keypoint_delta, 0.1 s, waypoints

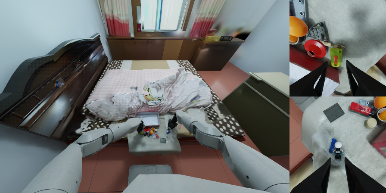R 294 982 359, -31 88 -36, -76 1 65, 36. L -49 969 324, 4 100 -5, -79 0 -61, 50. Base. Camera 1022, -1 75 66, 100 1 0

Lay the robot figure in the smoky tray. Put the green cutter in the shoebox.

R507502498499500501506502495 L501500499494500499501500505 B500500500
